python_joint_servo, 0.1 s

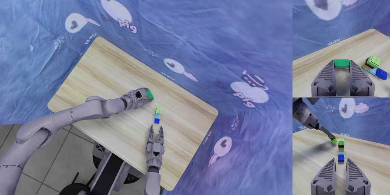R joints -100 -11 -5 -140 1 -56 9, 466 -139 67, 76 24 -61, 30 -95 0, 46. L joints 27 30 52 -95 -68 60 22, 629 -8 79, 51 -35 -78, -58 -81 -1, 61. Camera 498 -51 1012, 11 5 -99, 43 -90 0
right.servo_j([-1.745, -0.188, -0.081, -2.449, 0.023, -0.976, 0.166])
right.gripper.move(0.046)
left.servo_j([0.477, 0.528, 0.900, -1.657, -1.181, 1.054, 0.391])
left.gripper.move(0.061)

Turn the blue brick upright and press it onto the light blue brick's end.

right.gripper.move(0.045)
left.servo_j([0.420, 0.543, 0.896, -1.707, -1.210, 1.119, 0.343])
left.gripper.move(0.055)
